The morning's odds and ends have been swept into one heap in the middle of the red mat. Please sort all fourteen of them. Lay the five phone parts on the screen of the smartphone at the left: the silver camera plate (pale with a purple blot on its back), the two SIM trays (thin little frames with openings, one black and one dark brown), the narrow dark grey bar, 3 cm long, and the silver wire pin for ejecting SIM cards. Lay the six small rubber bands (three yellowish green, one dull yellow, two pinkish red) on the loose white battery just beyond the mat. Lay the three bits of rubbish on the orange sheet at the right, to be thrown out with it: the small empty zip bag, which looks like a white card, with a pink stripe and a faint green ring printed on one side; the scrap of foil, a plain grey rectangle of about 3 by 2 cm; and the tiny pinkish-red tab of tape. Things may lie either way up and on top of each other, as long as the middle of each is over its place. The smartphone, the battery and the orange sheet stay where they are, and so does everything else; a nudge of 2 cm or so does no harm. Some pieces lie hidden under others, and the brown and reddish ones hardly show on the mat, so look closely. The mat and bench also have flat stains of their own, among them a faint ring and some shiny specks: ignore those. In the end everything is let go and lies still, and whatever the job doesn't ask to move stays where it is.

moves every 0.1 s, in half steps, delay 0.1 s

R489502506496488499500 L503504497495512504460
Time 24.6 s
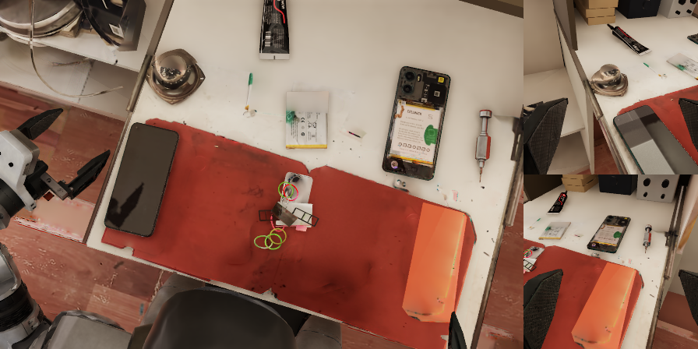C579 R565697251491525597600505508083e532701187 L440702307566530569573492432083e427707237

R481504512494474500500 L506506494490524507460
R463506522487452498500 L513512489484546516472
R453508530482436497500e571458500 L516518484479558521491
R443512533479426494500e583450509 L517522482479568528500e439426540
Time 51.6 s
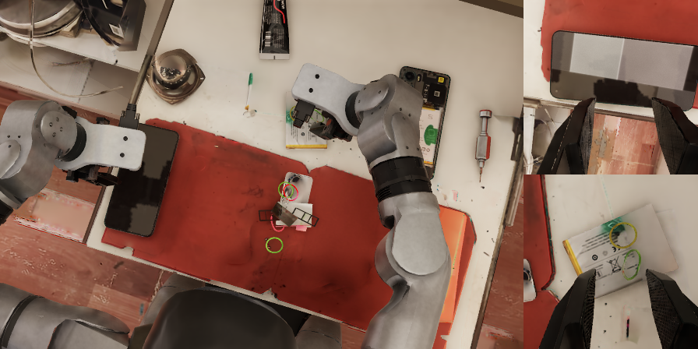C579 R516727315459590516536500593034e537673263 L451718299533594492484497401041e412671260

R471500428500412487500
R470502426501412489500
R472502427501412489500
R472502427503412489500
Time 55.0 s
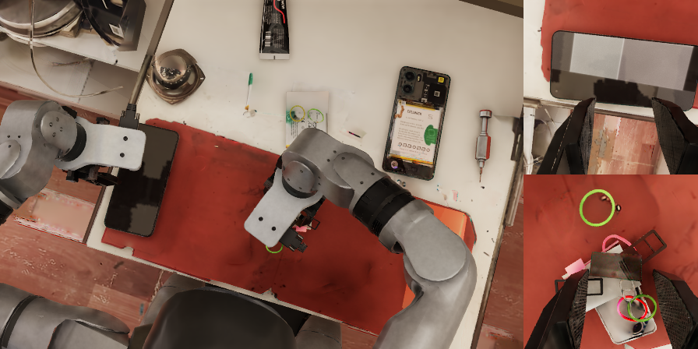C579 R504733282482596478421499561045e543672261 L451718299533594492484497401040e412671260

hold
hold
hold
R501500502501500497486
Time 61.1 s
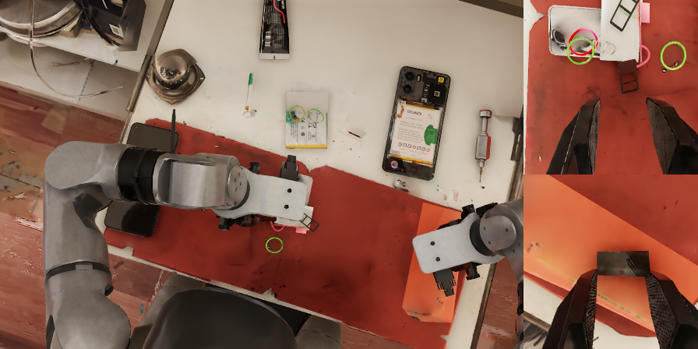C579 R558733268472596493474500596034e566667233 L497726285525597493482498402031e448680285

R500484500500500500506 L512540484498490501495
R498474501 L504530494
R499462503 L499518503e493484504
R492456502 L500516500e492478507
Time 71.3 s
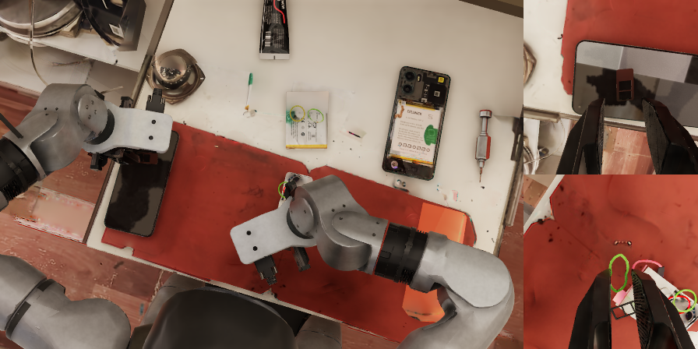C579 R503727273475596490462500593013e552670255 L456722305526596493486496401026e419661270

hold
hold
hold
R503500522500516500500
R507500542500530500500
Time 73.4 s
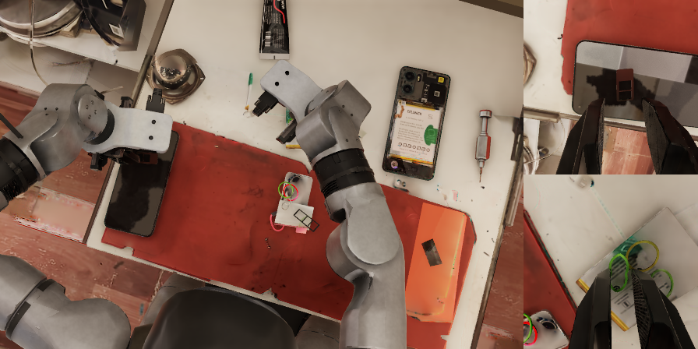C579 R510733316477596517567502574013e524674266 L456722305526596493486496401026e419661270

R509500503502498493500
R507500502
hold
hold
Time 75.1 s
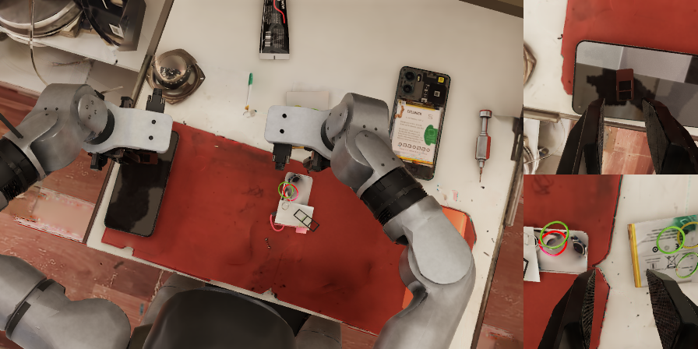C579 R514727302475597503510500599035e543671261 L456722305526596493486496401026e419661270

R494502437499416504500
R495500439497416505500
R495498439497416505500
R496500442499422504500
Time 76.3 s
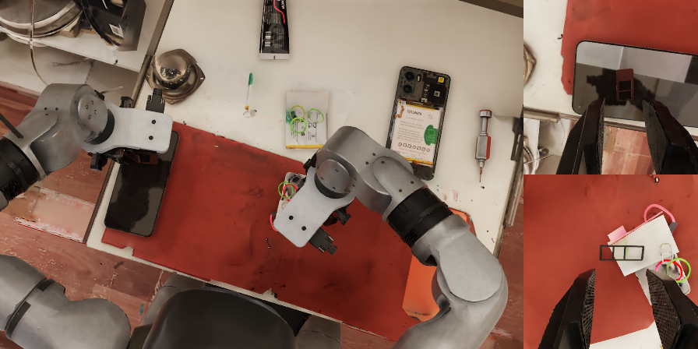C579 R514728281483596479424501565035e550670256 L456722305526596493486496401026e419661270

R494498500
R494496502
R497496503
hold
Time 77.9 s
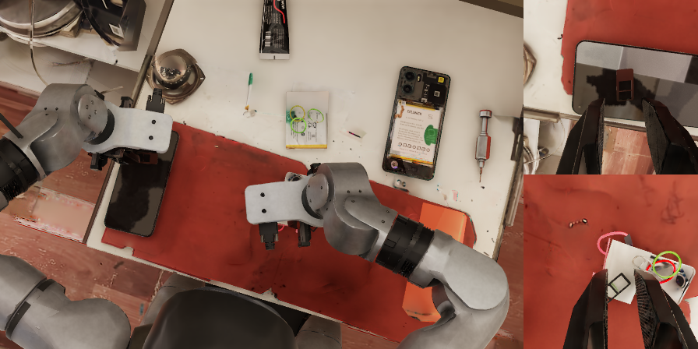C579 R506730281472596499499500600017e551674254 L456722305526596493486496401026e419661270

R502514499501526496500
R505518503501506497500
R500520500
R501518502
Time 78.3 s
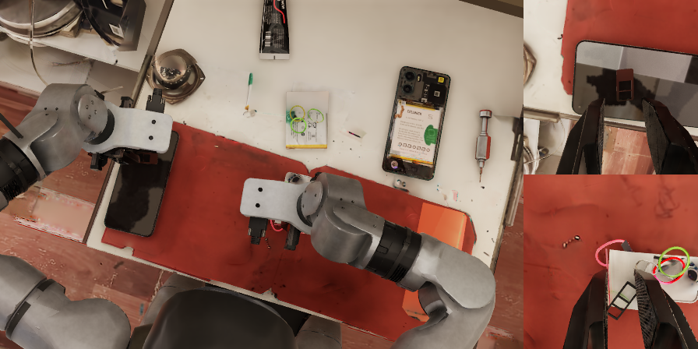C579 R505732281473596503517502599017e550679254 L456722305526596493486496401026e419661270

R501514502
R503508503
R504508501
R504508499
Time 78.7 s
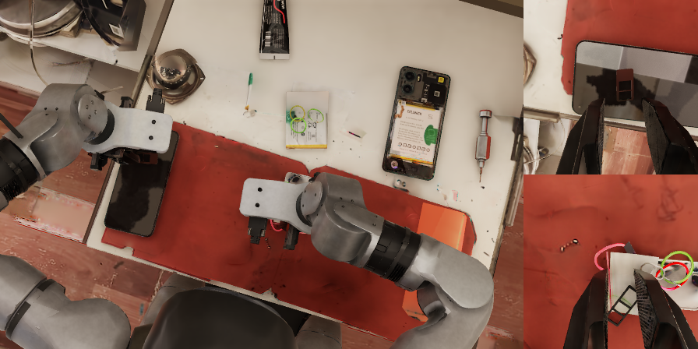C579 R505733281472596503516502599017e550679254 L456722305526596493486496401026e419661270

R504506499
R504506499
R504508499
R504506499
R504506499
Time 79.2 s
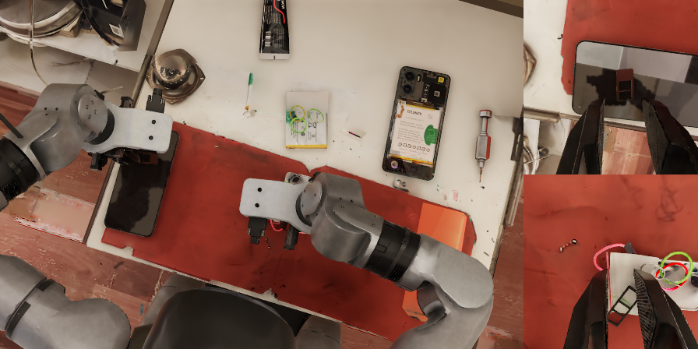C579 R505733281472596503516501599017e550679254 L456722305526596493486496401026e419661270

R504506499
R504506499
R503504497
R503504497
R503504497
R503504497
R503504497499502498483
R503504497499500498483
R501504496499500498486
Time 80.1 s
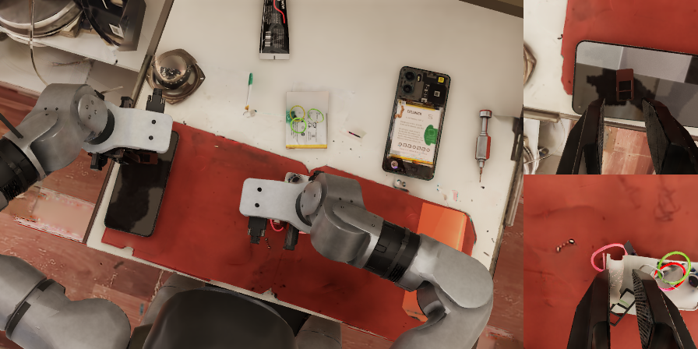C579 R505733282472596504516500599014e550679254 L456722305526596493486496401026e419661270

R501504496499500498486
R503504495497500499486
R501490496
R501476496
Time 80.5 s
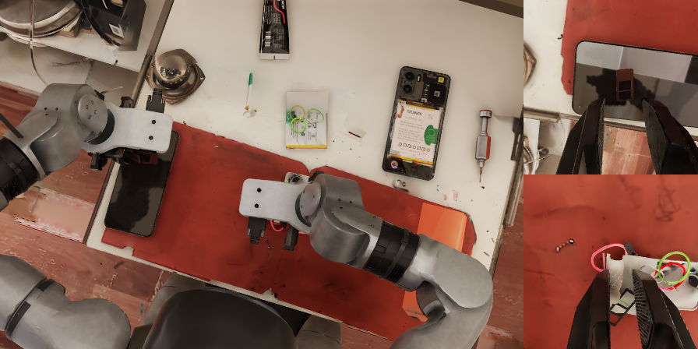C579 R505733282473596505516500599014e550679254 L456722305526596493486496401026e419661270

R505454496
R504436499
R504442501
R503456497
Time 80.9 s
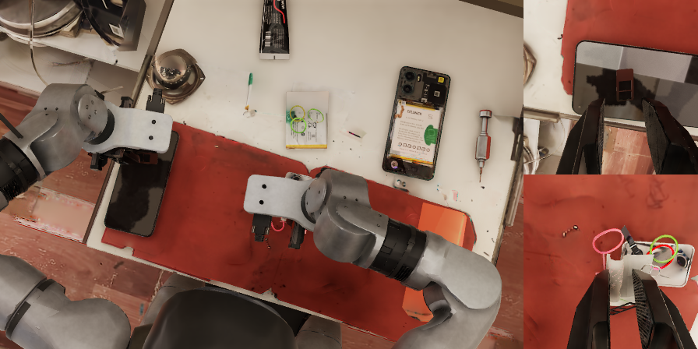C579 R508727282475597504517500599014e551675255 L456722305526596493486496401026e419661270

R497474499
R496484499
R494490500
R494490502
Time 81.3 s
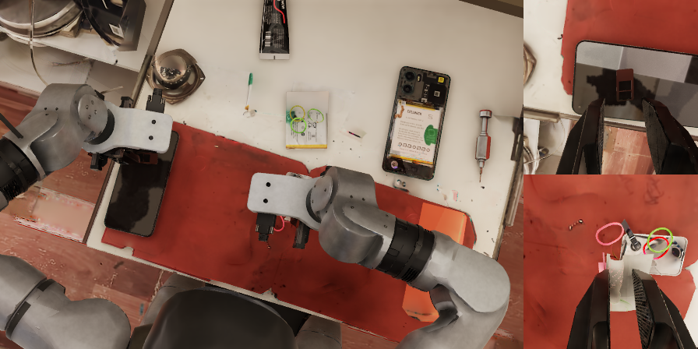C579 R508724281475597504517501599014e552673254 L456722305526596493486496401026e419661270

R494490502
R494490502
R496492501
R496494501
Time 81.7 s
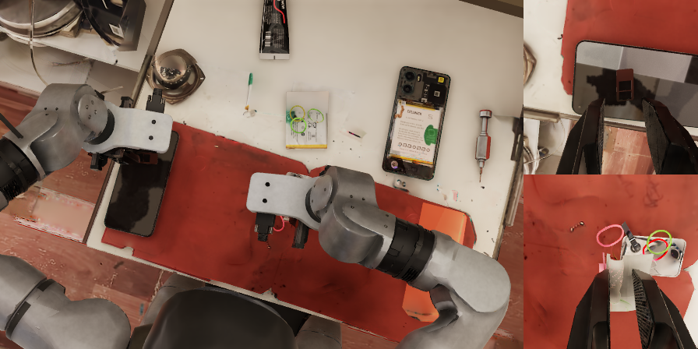C579 R508723281474597504517501599014e552673255 L456722305526596493486496401026e419661270

hold
hold
hold
hold
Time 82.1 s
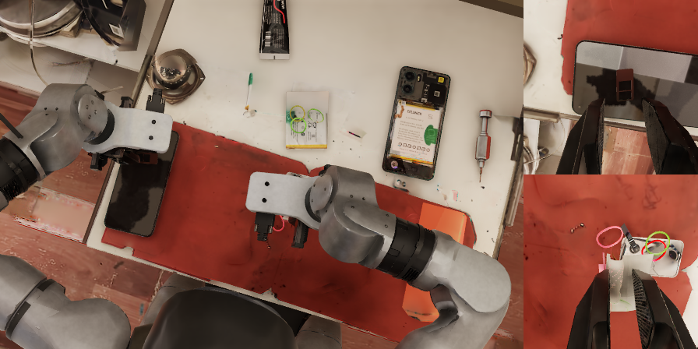C579 R508723281474596504516501599014e552672254 L456722305526596493486496401026e419661270

R523500486
R548500474
R587502449
R607502434
R620500424
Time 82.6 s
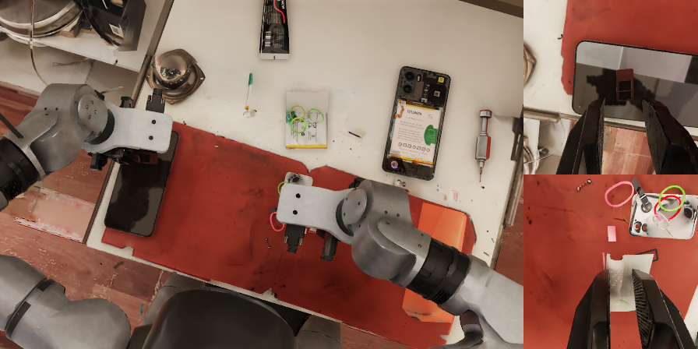C579 R520723275474597504520502598014e559669244 L456722305526596493486496401026e419661270

R617498427505490503490
R620500428505490503490
R619500433506490504490
R588528455505492503490
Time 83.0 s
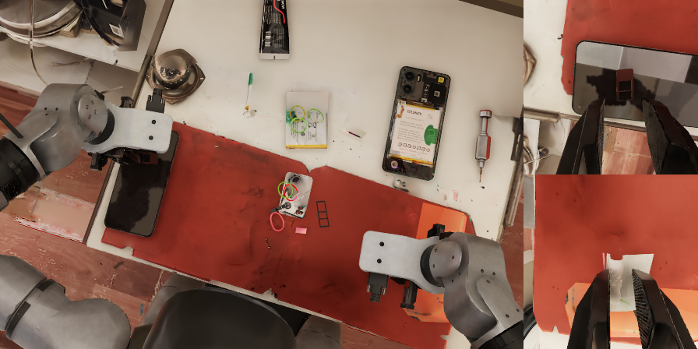C579 R543723261473596504520501598014e567661220 L456722305526596493486496401026e419661270

R557558469503494501490
R526562483
R519550488
R512528490
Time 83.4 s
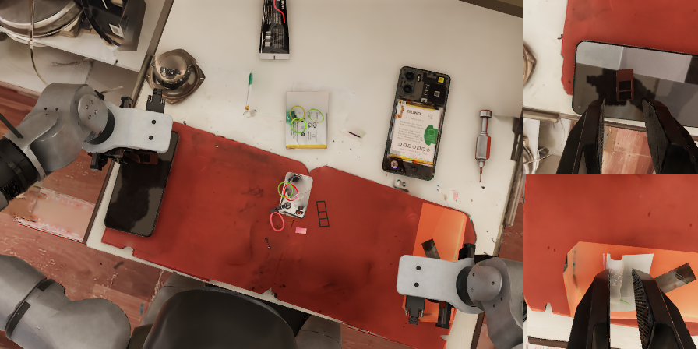C579 R552730257471596506516499599014e567659215 L456722305526596493486496401026e419661270

R509516489
R509510489e500510494
R509508489e500510494
R510502497
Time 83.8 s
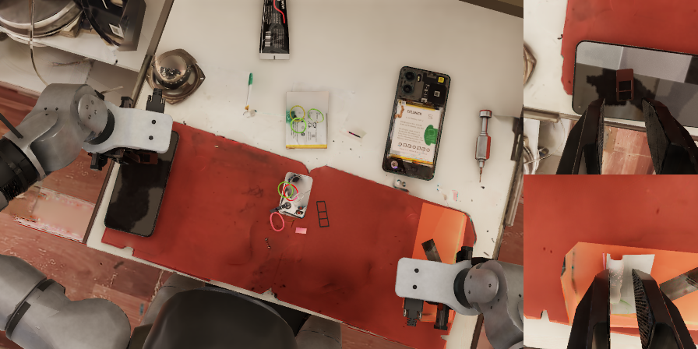C579 R552733256471596505516500599014e567661215 L456722305526596493486496401026e419661270

R511498503
R506504492
R503506491
R503504495
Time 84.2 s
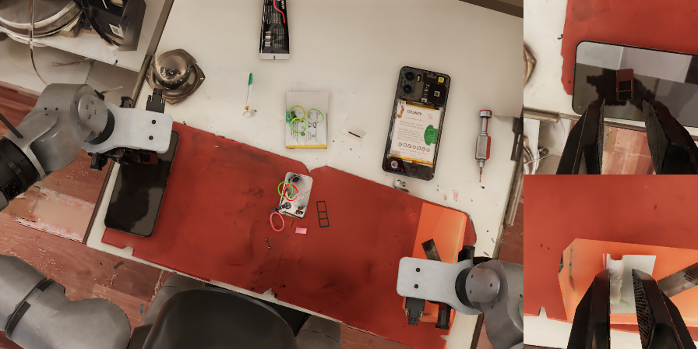C579 R553733257472596505517499599014e567662215 L456722305526596493486496401026e419661270

hold
hold
hold
hold
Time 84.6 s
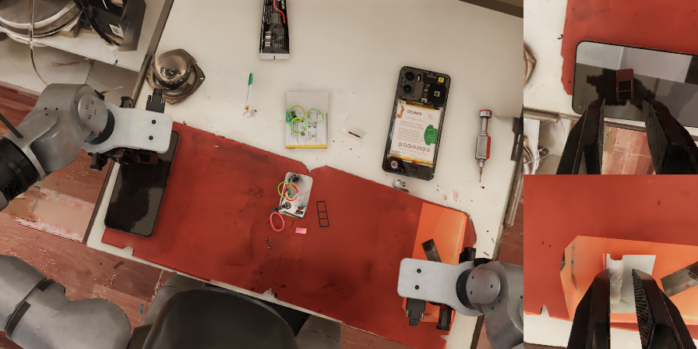C579 R553733256472596505517500599014e567662215 L456722305526596493486496401026e419661270

R499498498499500503514 L527502491500516500505
R499494498498500501510 L553504483500530500505
R501472502501500502506 L595506468501556502500
R502454506501500504500 L619506460501572504500
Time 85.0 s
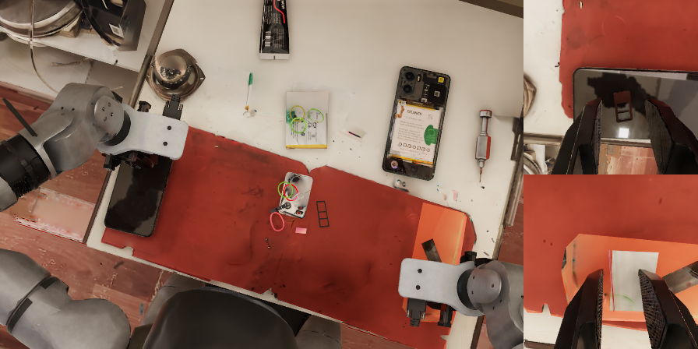C579 R554732256473596504517500599024e567662215 L463723303526596489474496404030e422663274

R507440529503500516500 L634508453501584504500
R513436548504498526500 L631510456501584504500
R520448550505502523500 L631510458503584503500e620538548
R519460538506502519500 L631508464503584503500e636536532
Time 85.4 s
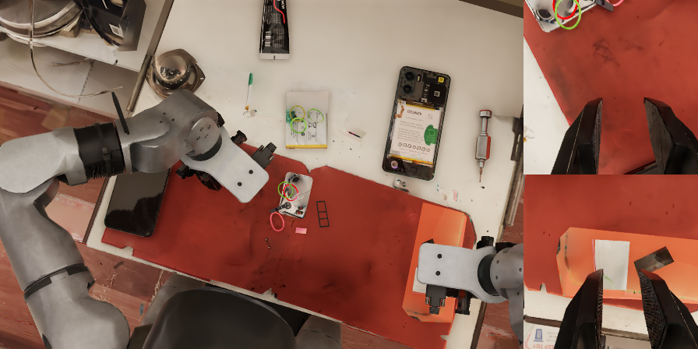C579 R557722262464593505516501599024e567661216 L494724292514596475423495436030e443668285

R509476520504502511500 L631504471504580499500
R504486511504500505500 L623502477504574499500
R497492505 L590502486504556501500
R497494505 L563502494504542501500
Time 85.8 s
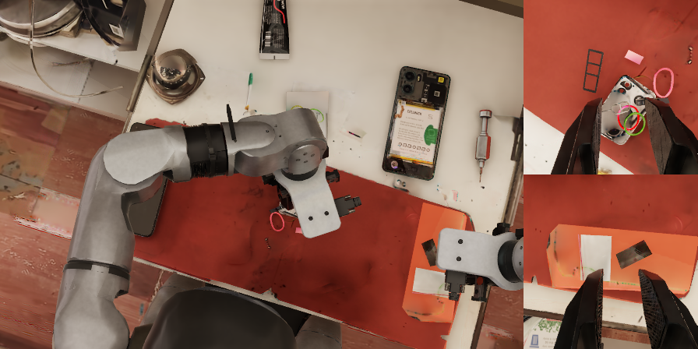C579 R558720264461592506517501599024e567663218 L516725284504596471403497475030e464673286

R496494506 L525502507505520503500
R496494506 L509500508503508501500
R497494505 L499498509
R499496504
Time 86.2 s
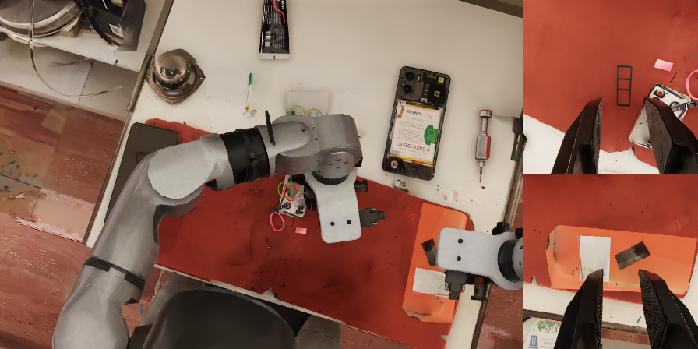C579 R558720264460592506517501599024e567663218 L522726283500596473401497488030e474674283

hold
hold
hold
hold
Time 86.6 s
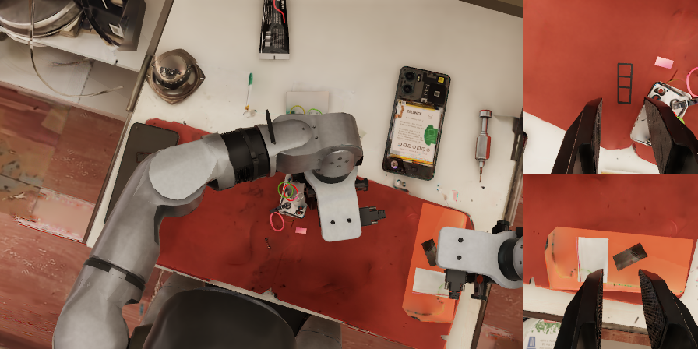C579 R558719265460591507517500599024e567663218 L522725284500596473401497488030e475674283

hold
hold
L497518490500502500490
L495536483500506500490
L496540487500504500495
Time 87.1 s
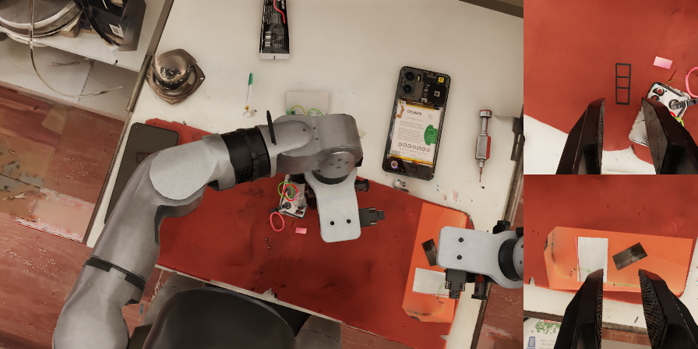C579 R558719265460591507517500599024e567663218 L522727283499596473401496489024e475674283

L498532494
L502520499
L499516503
L499510503
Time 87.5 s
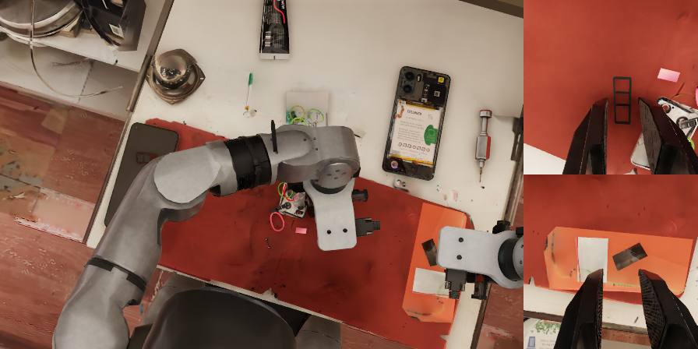C579 R558719265460591507517500599024e567663219 L521731281499596473400496491021e475676282

L498508501e503492501
L500506500e503492501
L498506501
L498506501
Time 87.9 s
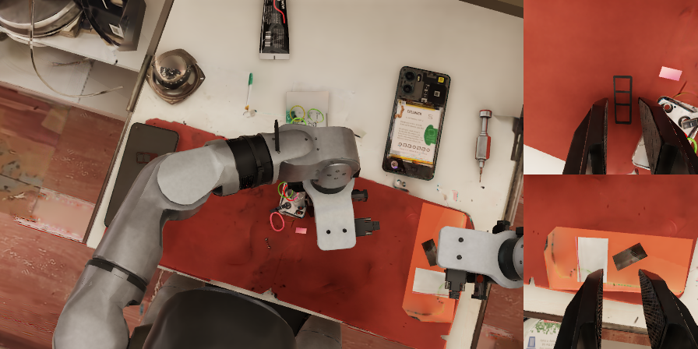C579 R558719265460591507517500599024e567663219 L521732282498596474400496492021e475676282

L498504501
L500504500
L498504501
L498504501
L500504500
L500504500
L498504501
L497504499
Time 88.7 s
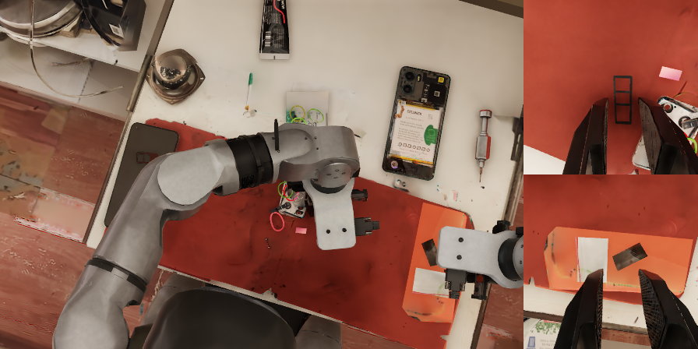C579 R558719265460591507517500599024e567663219 L521732282499596473400496492021e475676282

L499504498500500500486
L498504501500498500486
L494504500501500504494
L494504500
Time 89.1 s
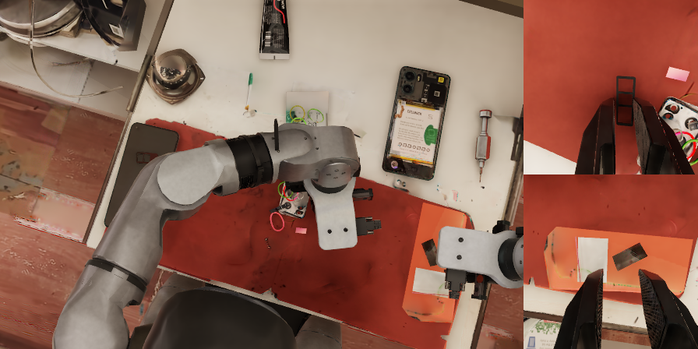C579 R558719265460591507517500599024e567663219 L523732282501596473400499491012e475676282

L494504500
L494502500
L493494498
L493484498
L493470504
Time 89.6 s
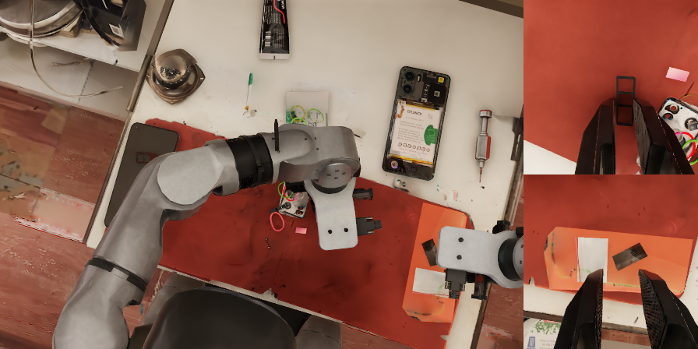C579 R558719265460591507517500599024e567663219 L522732282500596474400497491012e475675282

L501456510
L509456508
L509464508
L508476504
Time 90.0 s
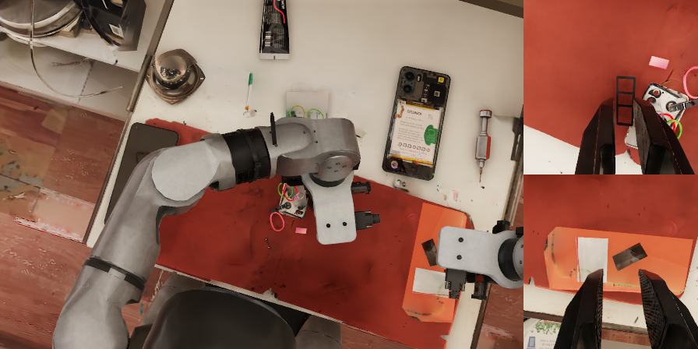C579 R558719265460591507517500599024e567663219 L520728283497597474401494490012e475673283

L509482501e504482501
L509486501e504484501
L509488501
L507492502
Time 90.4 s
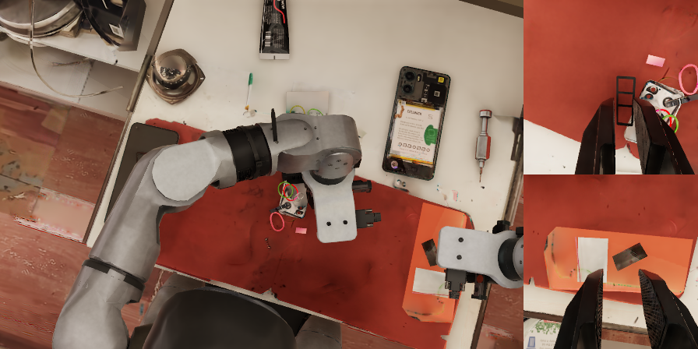C579 R558719265460591507517500599024e567663219 L520726284497596474401494491012e475671283

L509490501
L508490499
L506492500
L504496499
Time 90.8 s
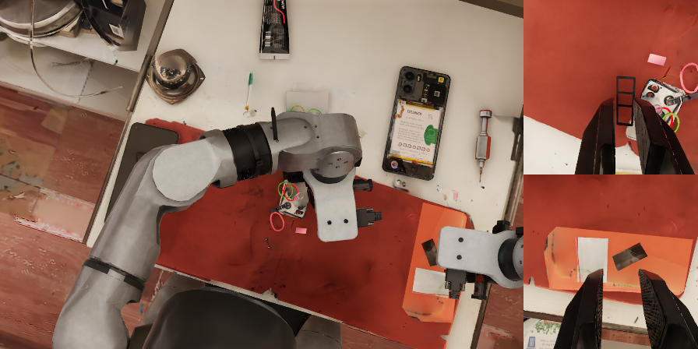C579 R558719265460591507517500599024e567663219 L521725284498597474401495491012e475671283

hold
hold
hold
R500500500500500500516 L477500505500496500490
R500500500500500500516 L453500511500490500490
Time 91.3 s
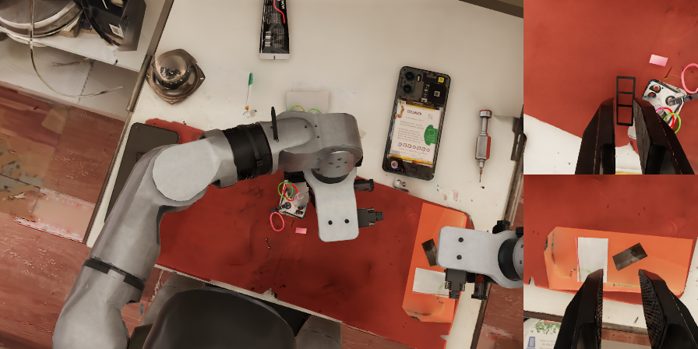C579 R558719265460591507517500599027e567663219 L521725284499597474400496491012e473670284

R480504511500502500509 L411500516498482501490
R461506521499502498500 L385504514499480503490
R424512537498502494500 L366506514497476503490
R402520548497502490500 L366506509496478501490
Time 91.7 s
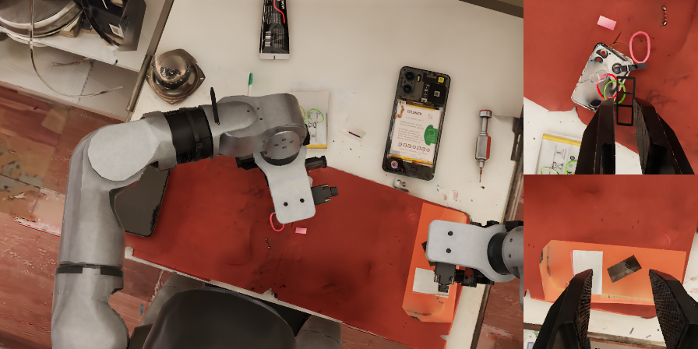C579 R553719268459591508517499598039e567664221 L504724290503597475403497476012e456667287

R387526553494502487500 L362506515498478501490
R387528555493504485500 L364504514498478501490
R390528556495506483500 L364504516498480501490
R392528558496508482500 L365504518498480501490
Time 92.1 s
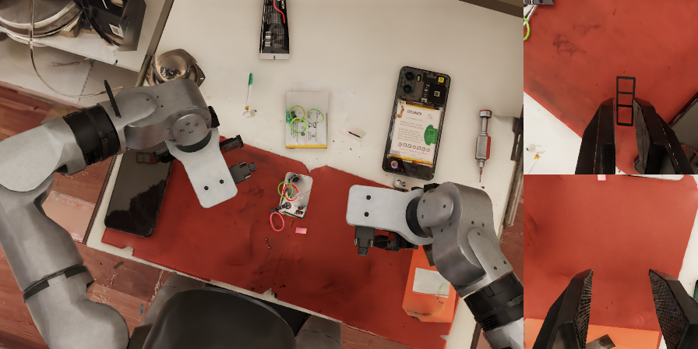C579 R530722279463593506516500599039e564670235 L478723295508596475409497459012e435664283

R404526554496508482500 L392514516498484501490
R416524552497508484500e419530589 L414526513499486503490
R447520544500510485500e433522559 L453534504498494501490
R463512537501508489500 L473534502
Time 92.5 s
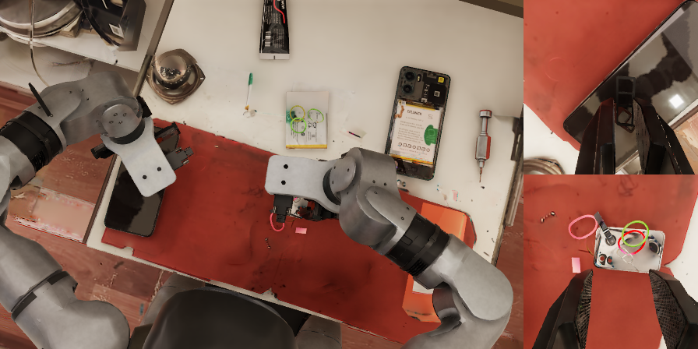C579 R510727288468595503516502599039e552676253 L461726298511596475414497450012e425663277

R488504523503504491500 L489524497
R497502511502502493500 L491516497
R504500507504500494500 L490510495
R502498506 L490510495
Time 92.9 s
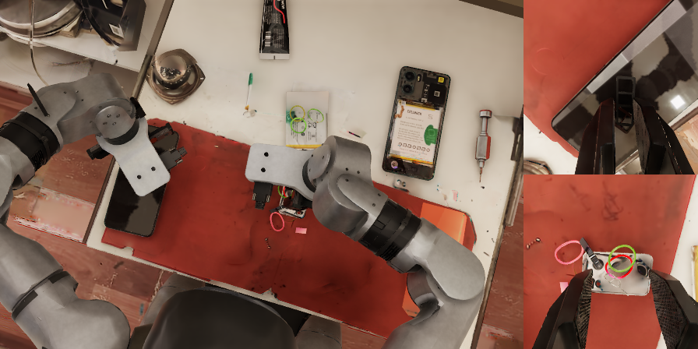C579 R507728291472596503520503598039e547677257 L460728299512596476414498449012e425664277

R500498506505498496500 L492508494
R499498504 L490508495
R499498504 L492506496
L495504497
